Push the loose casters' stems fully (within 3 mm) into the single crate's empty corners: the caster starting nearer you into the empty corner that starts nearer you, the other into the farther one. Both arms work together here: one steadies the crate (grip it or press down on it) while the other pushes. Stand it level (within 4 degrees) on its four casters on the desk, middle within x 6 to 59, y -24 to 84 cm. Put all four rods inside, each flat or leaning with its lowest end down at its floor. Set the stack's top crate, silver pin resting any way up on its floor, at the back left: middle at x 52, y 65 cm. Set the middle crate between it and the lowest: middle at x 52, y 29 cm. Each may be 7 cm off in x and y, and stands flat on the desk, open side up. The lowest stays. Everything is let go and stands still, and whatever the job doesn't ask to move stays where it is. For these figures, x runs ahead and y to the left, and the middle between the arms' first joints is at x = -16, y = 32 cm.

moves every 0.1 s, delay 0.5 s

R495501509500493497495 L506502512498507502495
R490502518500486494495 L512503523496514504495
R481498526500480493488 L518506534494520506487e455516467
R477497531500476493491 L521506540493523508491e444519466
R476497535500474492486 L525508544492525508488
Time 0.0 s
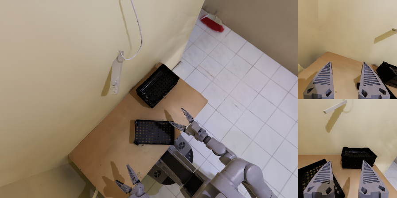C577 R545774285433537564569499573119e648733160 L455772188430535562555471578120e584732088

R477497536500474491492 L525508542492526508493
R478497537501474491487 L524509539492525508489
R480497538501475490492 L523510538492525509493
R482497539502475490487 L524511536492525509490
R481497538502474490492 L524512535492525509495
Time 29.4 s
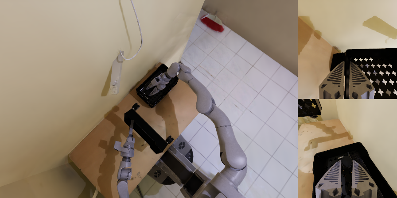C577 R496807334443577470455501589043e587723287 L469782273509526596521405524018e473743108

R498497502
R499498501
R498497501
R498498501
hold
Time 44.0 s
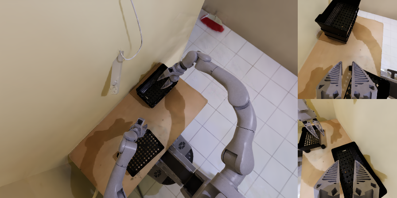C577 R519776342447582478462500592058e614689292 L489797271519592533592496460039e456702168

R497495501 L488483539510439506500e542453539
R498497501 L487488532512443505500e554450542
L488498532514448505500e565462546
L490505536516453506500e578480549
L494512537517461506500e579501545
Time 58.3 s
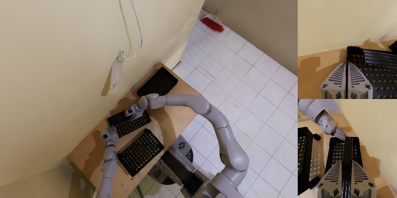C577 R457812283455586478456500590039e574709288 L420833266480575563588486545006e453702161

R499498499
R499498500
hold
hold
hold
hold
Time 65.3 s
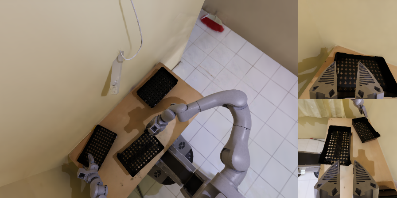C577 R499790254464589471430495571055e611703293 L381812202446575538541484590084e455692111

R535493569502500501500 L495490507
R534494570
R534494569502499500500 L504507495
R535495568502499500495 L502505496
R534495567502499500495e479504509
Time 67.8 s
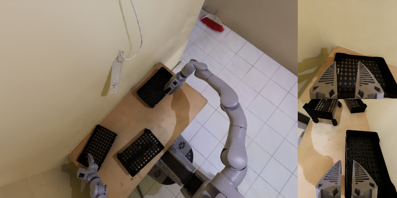C577 R535812335463589475429490570044e612715290 L380812202445575538541484590084e454689114

R500504500500500500468
R501502501500500500468
R500500501500500500488
R500500499500500500494
R500500499500500500494
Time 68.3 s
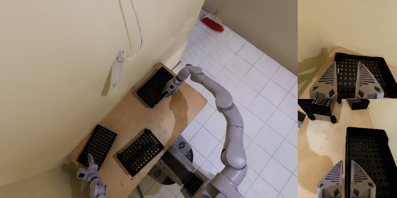C577 R531821332464590474429491569033e609719289 L380812202445575538541484590084e454689114

R501500499500500499494
R501495500501499500494
R501489500502499501494
R502483502
R500478504
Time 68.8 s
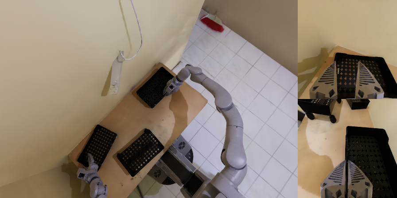C577 R531822332463589475429490570007e609720289 L380812202445575538541484590084e454689114

R500475505
R500475504
R500484504
R500492504
R500497504
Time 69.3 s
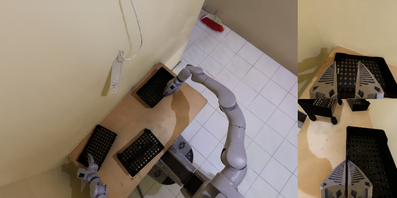C577 R531818331463589475428490569006e612717289 L380812202445575538541484590084e454689114

R500498503
R500498503
R500498503
R500498502
R500498502
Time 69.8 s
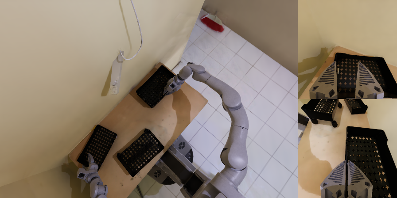C577 R531812332463589475428489569006e615714290 L380812202445575538541484590084e454689114

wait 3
R487500489
R474501476501501501495
R461501461
R456502455
R451501452500500500495
R450502450500501501495
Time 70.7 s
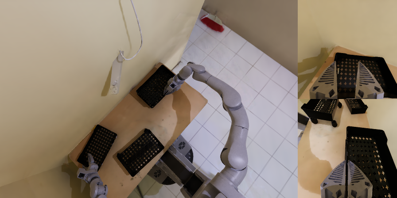C577 R531811332463590476428489569006e615713290 L380812202445575538541484590084e454689114

R450502450e481508502
R451503452e475512502
R457510453
R459510454
R456505457
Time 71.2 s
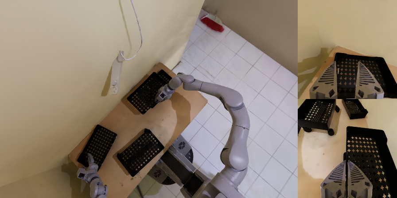C577 R510812313461590478430487570006e614711291 L380812202445575538541484590084e454689114

R455505457499500499495
R455507459e460517492
R456507460e459519489
R472525468
R482535477
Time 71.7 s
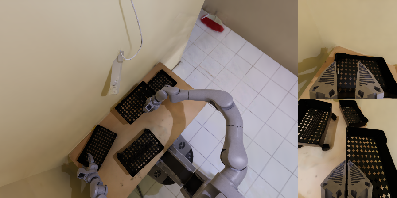C577 R487812294460589479431486571006e601715291 L380812202445575538541484590084e454689114

R492542488
R499545492
R503538495
R502530494
R501522495e500515492
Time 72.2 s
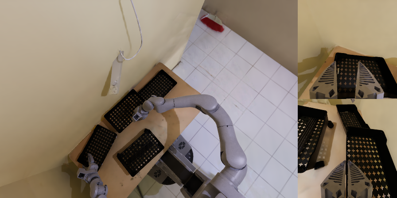C577 R467816279460589479431486571006e584721287 L380812202445575538541484590084e454689114

R502518495e501513493
R503513493
R503509494
R501505496499500500534
R501504496499500500534
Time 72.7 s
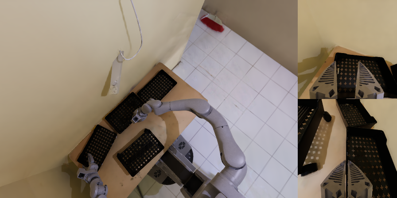C577 R465832278460589479431486571006e580729283 L380812202445575538541484590084e454689114

R501503496500500500525
R501503496
R502503496
R502503498
R502502499
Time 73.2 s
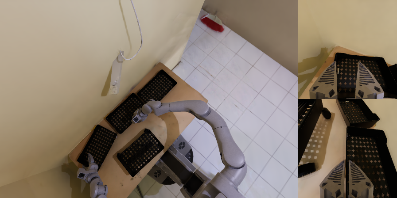C577 R466835277461589479431487571014e579732281 L380812202445575538541484590084e454689114

R505490501
R509478503
R510468507
R509465507
R510464510499501501514
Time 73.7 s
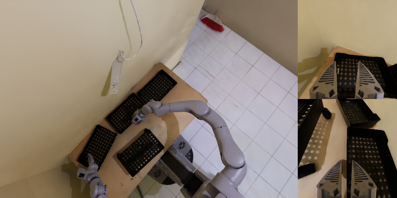C577 R466836276460589479431486571038e580731281 L380812202445575538541484590084e454689114

R512463512499500501514
R515462517500500500528
R515460519500501500522
R512463517500501501526e516488506
R511468515500500501516e514492504
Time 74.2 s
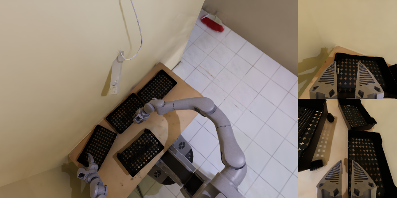C577 R471826278461590479431487571040e586726286 L380812202445575538541484590084e454689114

R509486509500500500509
R504496503
R500498500
R499498500
R499498501
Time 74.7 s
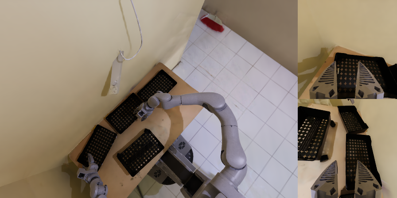C577 R477808285460589478431486571080e593719290 L380812202445575538541484590084e454689114

R499498501
hold
hold
hold
hold
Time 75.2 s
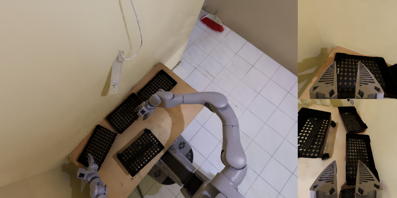C577 R479806286460589478431487571084e595718290 L380812202445575538541484590084e454689114

hold
hold
hold
hold
hold
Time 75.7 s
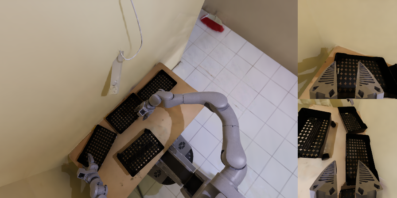C577 R479806286460589478431487571084e595718290 L380812202445575538541484590084e454689114

hold
hold
hold
hold
hold
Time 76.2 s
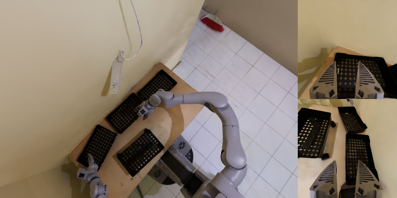C577 R479806287460589478431487571084e595718290 L380812202445575538541484590084e454689114

done
